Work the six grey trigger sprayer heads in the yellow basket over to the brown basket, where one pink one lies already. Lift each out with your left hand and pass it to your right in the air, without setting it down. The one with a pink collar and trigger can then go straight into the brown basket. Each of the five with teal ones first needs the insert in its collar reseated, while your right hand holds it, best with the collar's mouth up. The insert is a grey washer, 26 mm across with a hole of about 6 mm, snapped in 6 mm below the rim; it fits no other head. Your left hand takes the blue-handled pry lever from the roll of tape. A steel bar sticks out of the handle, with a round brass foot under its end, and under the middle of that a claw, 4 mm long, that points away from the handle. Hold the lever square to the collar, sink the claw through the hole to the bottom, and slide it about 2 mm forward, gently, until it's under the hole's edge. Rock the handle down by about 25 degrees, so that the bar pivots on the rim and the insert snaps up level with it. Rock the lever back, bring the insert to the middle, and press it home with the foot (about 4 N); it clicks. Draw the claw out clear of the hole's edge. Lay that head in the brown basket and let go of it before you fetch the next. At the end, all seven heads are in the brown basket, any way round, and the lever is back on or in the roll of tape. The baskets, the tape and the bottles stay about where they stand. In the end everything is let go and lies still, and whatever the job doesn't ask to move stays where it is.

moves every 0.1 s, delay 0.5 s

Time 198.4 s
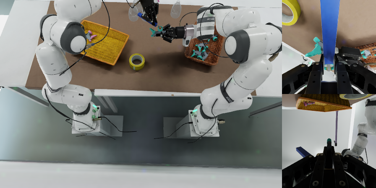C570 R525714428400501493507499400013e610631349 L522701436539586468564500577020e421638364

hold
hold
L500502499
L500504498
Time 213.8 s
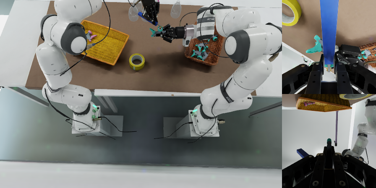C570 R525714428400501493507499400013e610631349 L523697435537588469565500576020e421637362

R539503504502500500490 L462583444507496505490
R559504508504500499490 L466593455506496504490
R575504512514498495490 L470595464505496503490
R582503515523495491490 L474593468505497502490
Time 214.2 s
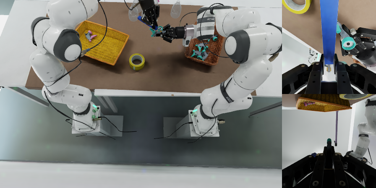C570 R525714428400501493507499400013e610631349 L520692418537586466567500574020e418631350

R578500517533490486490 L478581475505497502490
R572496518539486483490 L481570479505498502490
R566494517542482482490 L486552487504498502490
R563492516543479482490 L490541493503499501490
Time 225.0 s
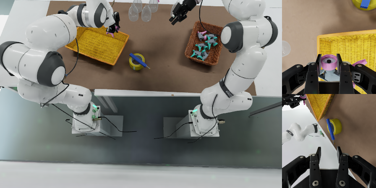C570 R545707443430548447548586515041e612641367 L464720440523595520455528416032e407625321

R454508490498503505500 L546488477503508498490
R466507492498503504500 L537488484501505498490
R480503499498503504500 L525489491500502497490
R489499504499504503500 L517490495
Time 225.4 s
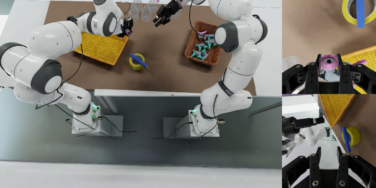C570 R519707440425535445538592507041e607645371 L485718430530592524430538440032e406625317

R494497508499504503500 L512492498
R495496509500504503500 L510493498
R495496508500503504500 L510493498
R495496508499503504500 L510493498
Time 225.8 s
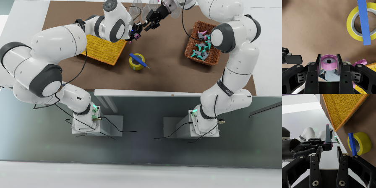C570 R505711435425533443536593506041e603646372 L497717423532591525425541448032e407625316

R497497507500502503500 L510494498
R498500505 L508496498
R499501503 L505498498
R498501501
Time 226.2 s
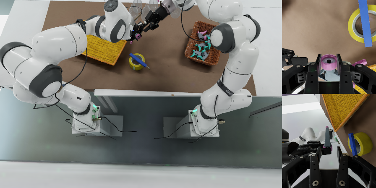C570 R504711434424533444536593506041e603646372 L498716423532591525425541448032e408625316

R498502500
R498502500 L499502500
hold
hold
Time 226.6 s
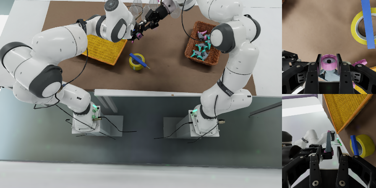C570 R503710436422531446534594504041e603646372 L500714423534590525426543448032e408625316

hold
hold
hold
hold
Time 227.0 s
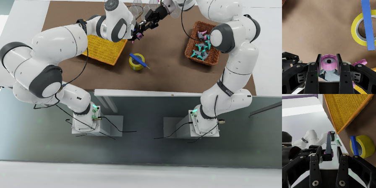C570 R503710436422531446534594505041e602646372 L500714422535591525426542448032e408625316

R500498501
R500498501
R500498501
hold
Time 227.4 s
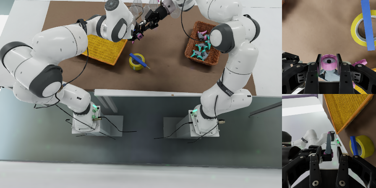C570 R503711436422531446534594505041e602646372 L500714422534591524426542448032e408625316

R494500497
R488502493502499501500
R478506486504498501500
R471510480506497501500
R470512477505498501500
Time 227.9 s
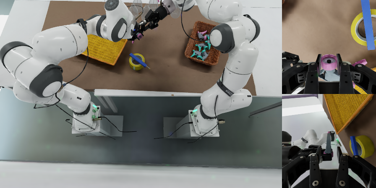C570 R503711436422531446533594505041e602646372 L500714422534591524426542448032e408625316

R472514475503499500500
R481512479
R488510483
R496506489
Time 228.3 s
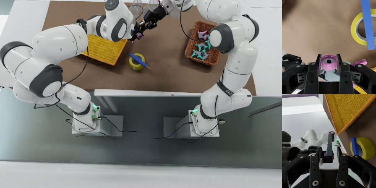C570 R500711435422531446532594508041e601646371 L500714422534591524425542448032e408625316

R500504492
R502502494
R502502494
R502502494500500500460
